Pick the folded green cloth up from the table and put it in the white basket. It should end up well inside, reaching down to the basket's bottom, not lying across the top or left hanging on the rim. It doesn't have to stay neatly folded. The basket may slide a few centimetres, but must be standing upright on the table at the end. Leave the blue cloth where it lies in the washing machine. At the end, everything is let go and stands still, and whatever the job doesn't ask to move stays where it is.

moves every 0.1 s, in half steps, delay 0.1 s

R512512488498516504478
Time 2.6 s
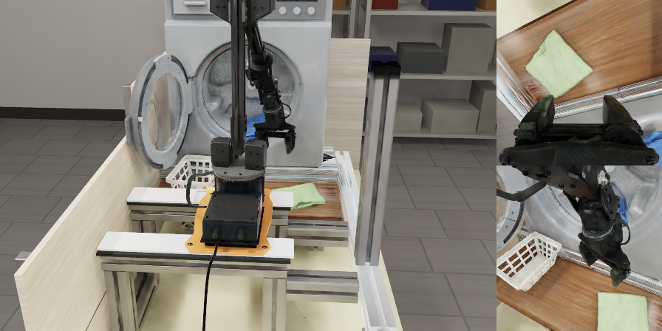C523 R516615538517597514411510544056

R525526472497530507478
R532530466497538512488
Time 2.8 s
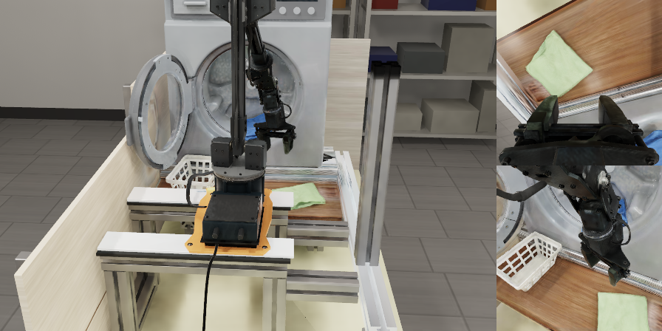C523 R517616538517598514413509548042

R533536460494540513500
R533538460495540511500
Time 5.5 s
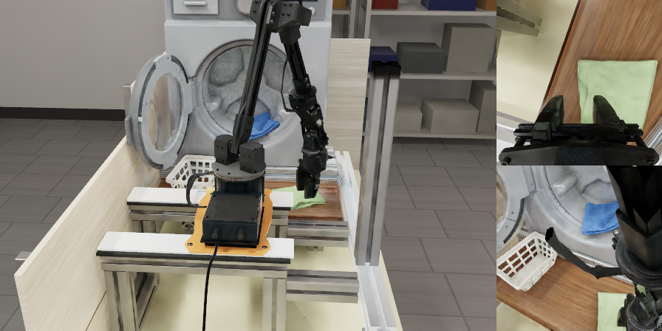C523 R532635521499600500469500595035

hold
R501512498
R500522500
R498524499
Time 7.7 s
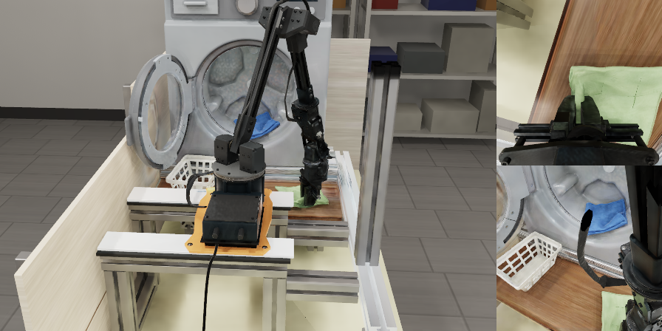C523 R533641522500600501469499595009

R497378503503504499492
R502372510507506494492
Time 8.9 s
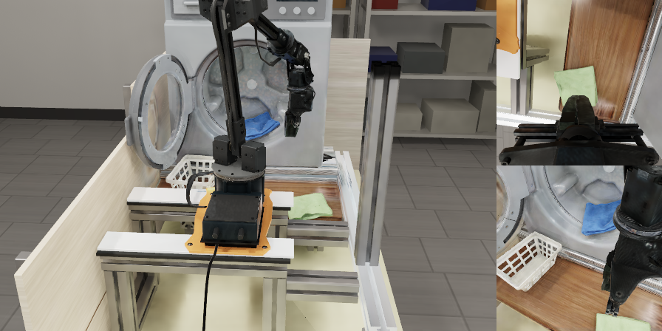C523 R523601522497600497491503600000

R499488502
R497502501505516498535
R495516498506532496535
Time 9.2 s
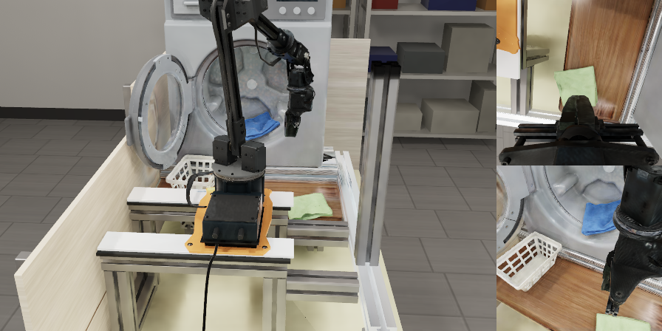C523 R523601522497600497493503600004

R495526496503538497525
R492532492502538501507
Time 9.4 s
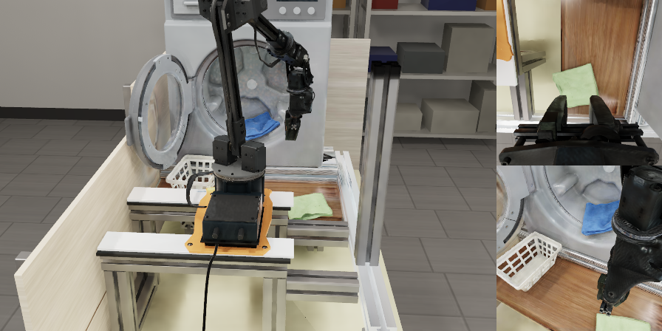C523 R523602523498600499503501600028

R493532495503538499500
R495534491500538500500
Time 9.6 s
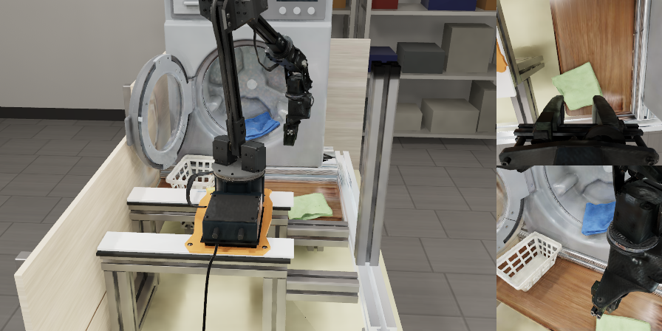C523 R523605522500600500520500598034

R494534493502538501500
R494534493502538501500
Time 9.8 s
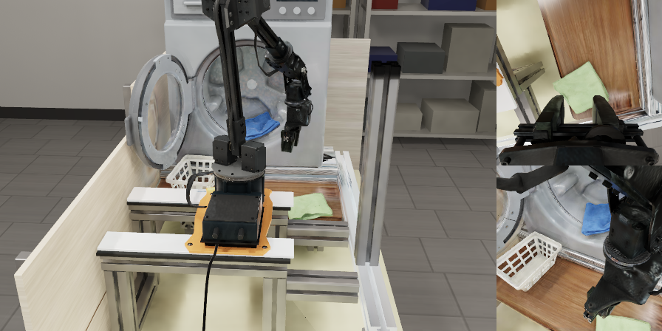C523 R523608522500600500530500595034

R493536491501538503500
R492536492502540501500
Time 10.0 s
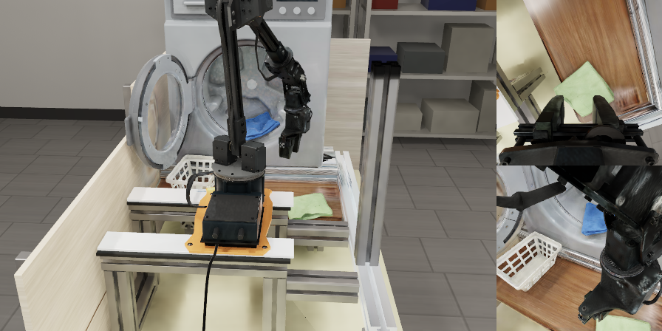C523 R522612521500600501546499589034

R492534492500540500500
R494534493500538500500
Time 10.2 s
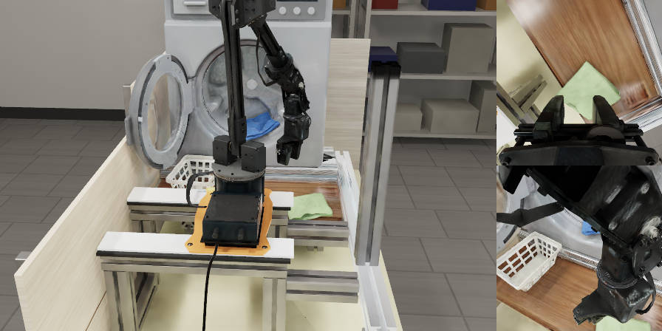C523 R522616520500600501559499581034

R494534493502538501500
R492536492501540503500
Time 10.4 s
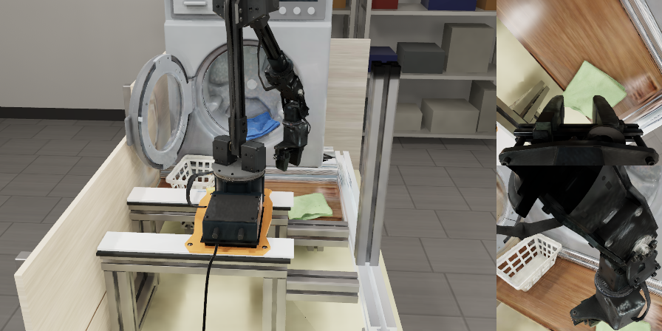C523 R522619520501600502569498572034

R492536492501540503500
R495536491499540502500
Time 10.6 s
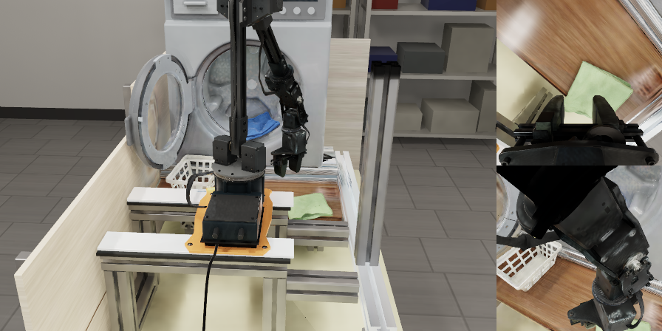C523 R522623519501600502579498562034

R496520494500524500500
R495516496500520500500
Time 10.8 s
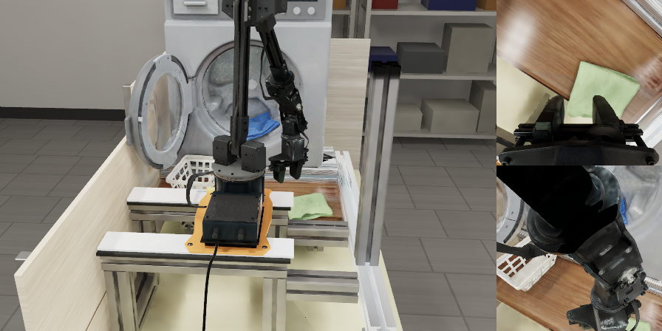C523 R521626519501600502586498552034

R497520497502526501500
R497520497502524501500
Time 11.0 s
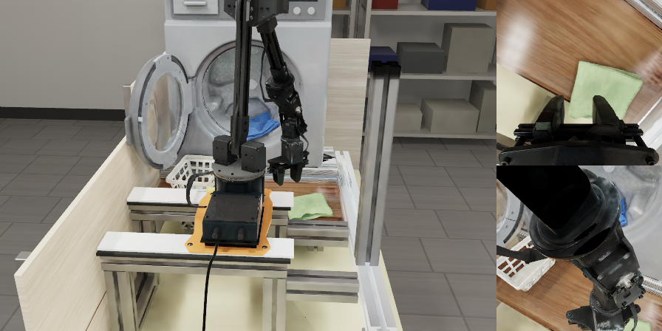C523 R521627519501600502589498545034

R495512496500514500500
R496510498500512500500
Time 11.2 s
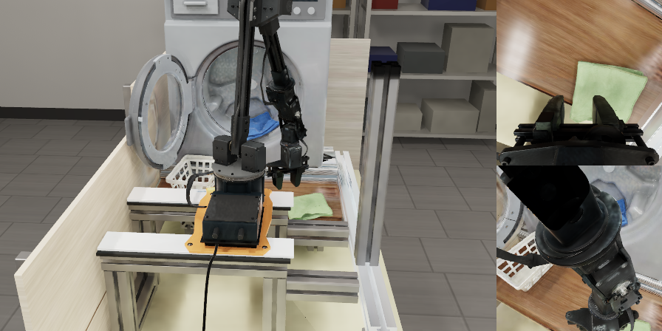C523 R521629518501600502592498538034

R498512499500516500500
R497514497500518500500
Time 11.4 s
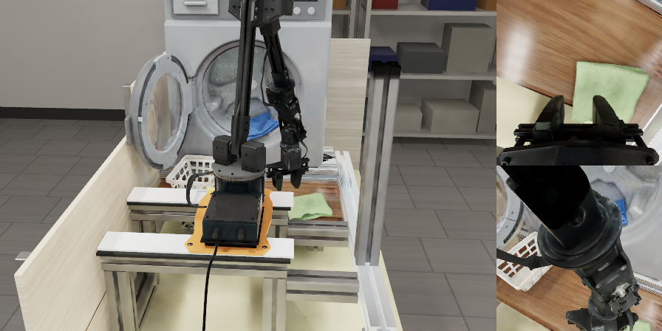C523 R521630518501600502593498536034

R497516497500518500500
R497512497502516501500
